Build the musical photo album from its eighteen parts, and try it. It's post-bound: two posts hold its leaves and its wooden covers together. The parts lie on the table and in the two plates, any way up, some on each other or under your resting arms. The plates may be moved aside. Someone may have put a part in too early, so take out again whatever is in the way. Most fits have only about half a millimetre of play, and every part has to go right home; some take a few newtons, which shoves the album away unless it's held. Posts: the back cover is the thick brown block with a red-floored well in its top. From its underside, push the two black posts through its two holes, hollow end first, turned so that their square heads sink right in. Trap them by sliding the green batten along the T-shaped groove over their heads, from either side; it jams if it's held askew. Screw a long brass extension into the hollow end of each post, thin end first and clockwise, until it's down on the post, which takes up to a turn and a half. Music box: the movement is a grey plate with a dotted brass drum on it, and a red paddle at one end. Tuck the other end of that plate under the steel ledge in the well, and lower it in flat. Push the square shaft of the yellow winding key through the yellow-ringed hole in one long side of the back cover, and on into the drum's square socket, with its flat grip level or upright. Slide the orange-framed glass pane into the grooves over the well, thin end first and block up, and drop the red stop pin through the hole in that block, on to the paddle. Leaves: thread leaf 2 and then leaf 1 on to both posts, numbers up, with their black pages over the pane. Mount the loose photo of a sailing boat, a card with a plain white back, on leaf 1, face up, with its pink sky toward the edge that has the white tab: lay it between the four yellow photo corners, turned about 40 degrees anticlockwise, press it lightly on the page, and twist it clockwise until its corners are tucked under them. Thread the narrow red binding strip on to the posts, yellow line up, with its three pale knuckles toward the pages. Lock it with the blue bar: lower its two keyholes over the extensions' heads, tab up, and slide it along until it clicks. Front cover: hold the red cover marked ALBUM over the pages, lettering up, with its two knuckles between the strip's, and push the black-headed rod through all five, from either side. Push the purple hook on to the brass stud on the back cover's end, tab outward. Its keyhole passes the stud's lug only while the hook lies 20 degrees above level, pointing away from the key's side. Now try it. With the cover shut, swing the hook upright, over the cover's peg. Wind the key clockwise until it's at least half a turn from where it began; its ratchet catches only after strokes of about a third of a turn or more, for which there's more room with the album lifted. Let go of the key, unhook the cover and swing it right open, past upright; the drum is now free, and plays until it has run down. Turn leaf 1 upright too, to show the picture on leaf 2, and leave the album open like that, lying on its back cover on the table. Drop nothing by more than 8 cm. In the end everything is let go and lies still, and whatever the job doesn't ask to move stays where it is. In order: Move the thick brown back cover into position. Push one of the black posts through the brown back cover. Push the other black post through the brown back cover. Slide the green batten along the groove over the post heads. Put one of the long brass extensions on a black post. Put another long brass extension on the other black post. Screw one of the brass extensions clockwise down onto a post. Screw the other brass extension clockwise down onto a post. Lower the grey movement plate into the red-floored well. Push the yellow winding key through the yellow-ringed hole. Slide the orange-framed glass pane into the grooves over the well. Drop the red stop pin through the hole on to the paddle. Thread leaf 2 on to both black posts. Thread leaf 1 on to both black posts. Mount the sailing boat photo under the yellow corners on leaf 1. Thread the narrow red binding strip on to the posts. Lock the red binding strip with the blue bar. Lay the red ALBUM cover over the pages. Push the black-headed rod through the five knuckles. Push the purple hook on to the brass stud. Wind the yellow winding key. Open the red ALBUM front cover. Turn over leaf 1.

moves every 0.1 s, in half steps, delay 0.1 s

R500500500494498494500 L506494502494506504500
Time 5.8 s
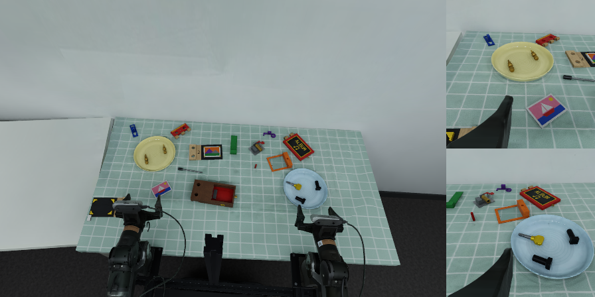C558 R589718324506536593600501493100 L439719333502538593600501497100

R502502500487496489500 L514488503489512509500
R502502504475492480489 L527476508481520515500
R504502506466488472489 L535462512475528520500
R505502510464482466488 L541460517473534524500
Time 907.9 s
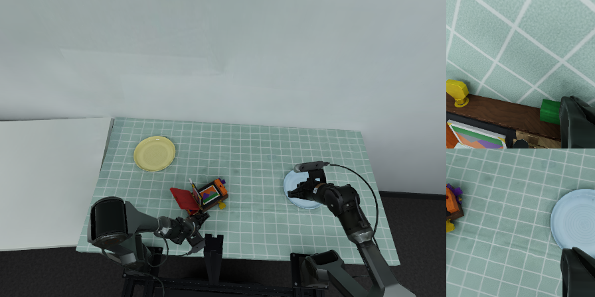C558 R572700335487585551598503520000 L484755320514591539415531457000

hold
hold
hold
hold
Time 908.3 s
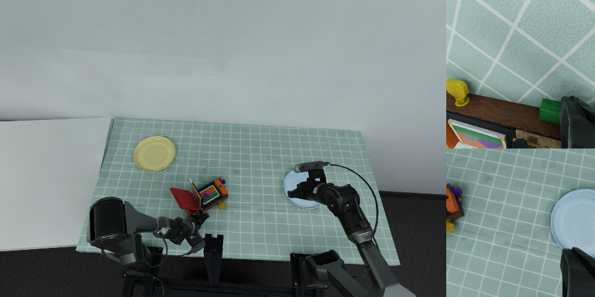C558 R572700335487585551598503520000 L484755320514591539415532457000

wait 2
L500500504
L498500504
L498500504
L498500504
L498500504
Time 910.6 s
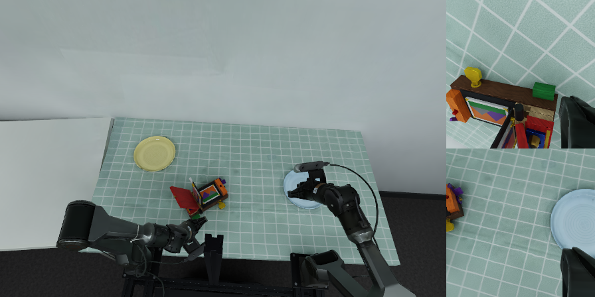C558 R572700335487585551598503520000 L482742312513590542415532457000

L511478479
L511482483
L511486483496500496500
L511488485496500496500
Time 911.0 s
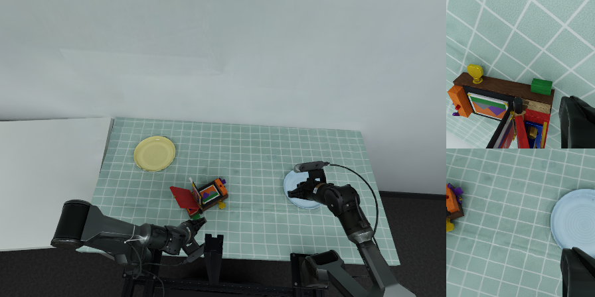C558 R572700335487585551598503520000 L481739311512590542416532457000

L513488485496500496500
L513490487496502496500
L513492487496502496500
L513494487496502496500
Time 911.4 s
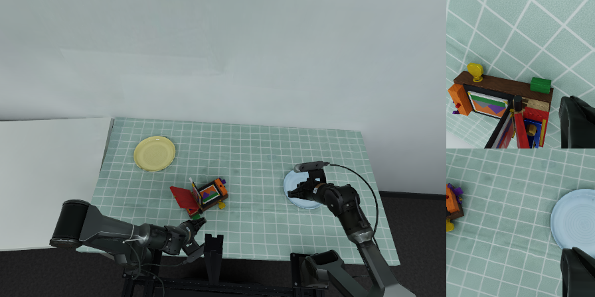C558 R572700335487585551598503520000 L481738311512590542416531456000

L513494487496500494500
L513494489496500494500
L513494489496500494500
L513494489496500496500
L513494489496500496500
L513494489496500494500
L511496489
L511496489
L511496489
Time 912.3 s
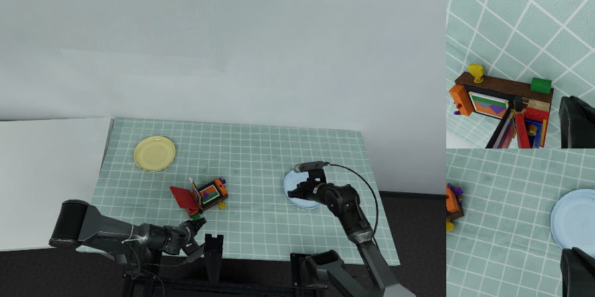C558 R572700335487585551598503520000 L481738310513590541416532457000

L511496489
L511496489
L511496489
L511496491
L511496491
L511496491
L511496491
L511496491
R500500500500500500540 L511496491498502496540
R500500500500500500540 L510496493498502498540
R500500500500500500538 L508498496498500498537
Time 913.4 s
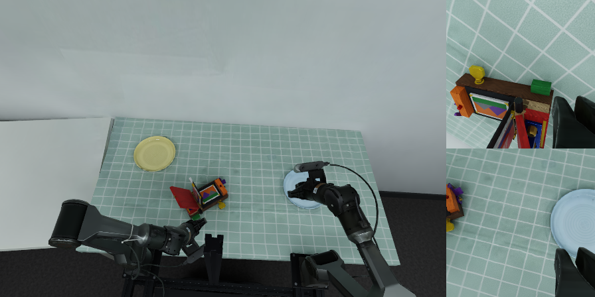C558 R572700335487585551598503520021 L482738310513590541416532456023

R500500500500500500518 L506498496500500498517
R500500500500500500506 L504500496500500498506
L504500498
hold
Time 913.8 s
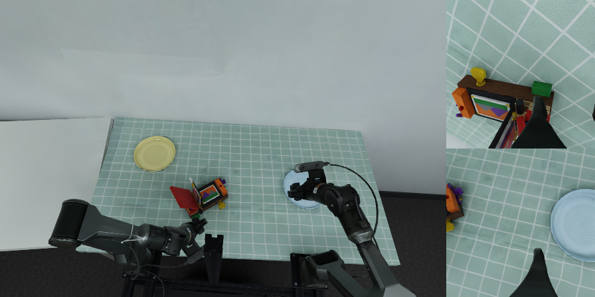C558 R572700335487585551598503520049 L483738309514590540416532457050

hold
hold
hold
hold
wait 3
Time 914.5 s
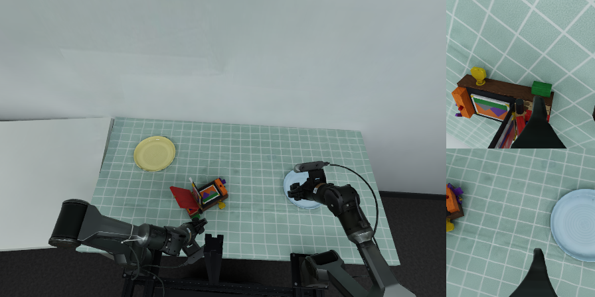C558 R572700335487585551598503520050 L483738309514590540416532456050

hold
hold
hold
hold
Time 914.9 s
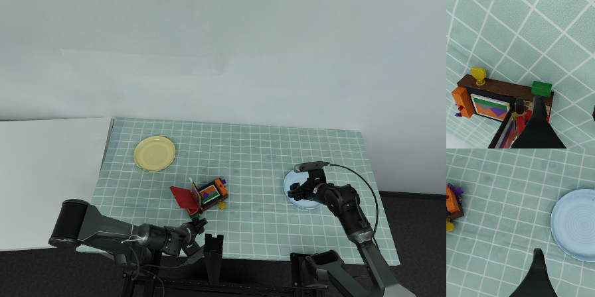C558 R572700335487585551598503520050 L483738309514590540416532456050

hold
hold
hold
hold
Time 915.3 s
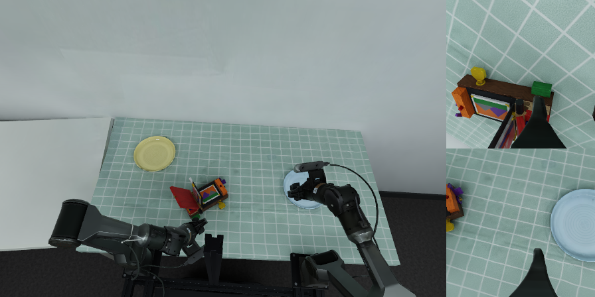C558 R572700335487585551598503520050 L483738309514590540416532456050

done
